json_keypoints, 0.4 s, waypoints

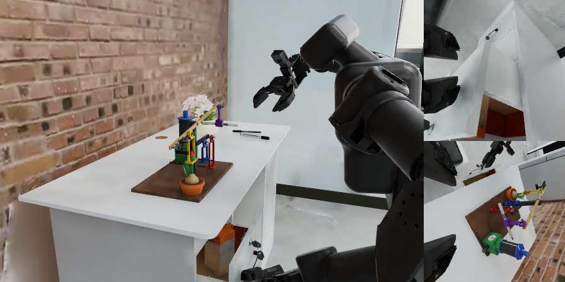R 320 -279 191, 40 69 -61, 87 -50 0, 82. L 230 211 -197, 52 -53 -67, 48 -47 74, 30. Camera 55 958 423, 34 -90 -27, -94 -35 0
{"right": {"points": [272.4, -361.3, 264.8, 275.8, -253.5, 191.4, 364.1, -304.6, 191.4]}, "left": {"points": [167.9, 274.7, -116.2, 242.1, 199.5, -178.2, 218.3, 223.0, -215.2]}}

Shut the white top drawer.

{"right": {"points": [272.5, -361.1, 264.9, 275.7, -253.5, 191.3, 364.1, -304.6, 191.4]}, "left": {"points": [195.7, 275.5, -115.6, 270.7, 200.3, -177.0, 246.8, 224.3, -214.6]}}
